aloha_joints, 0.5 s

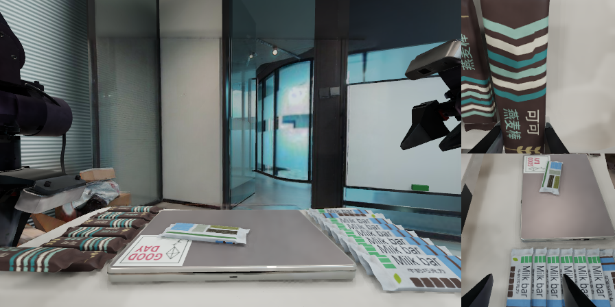R joints -24 102 68 -81 -47 -125, 264 -282 180, 0 79 -62, 100 0 -1, 57. L joints -6 88 35 -34 -2 84, 210 282 48, 0 1 -100, -100 1 0, 34. Camera -34 -11 181, 100 1 -5, 1 -100 0
[-0.109, 1.532, 0.604, -0.595, -0.026, 1.467, 0.38, -0.413, 1.778, 1.183, -1.411, -0.816, -2.190, 0.64]

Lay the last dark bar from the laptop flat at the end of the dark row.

[-0.101, 1.618, 0.579, -0.465, -0.022, 1.475, 0.00, -0.413, 1.778, 1.183, -1.411, -0.816, -2.190, 0.63]
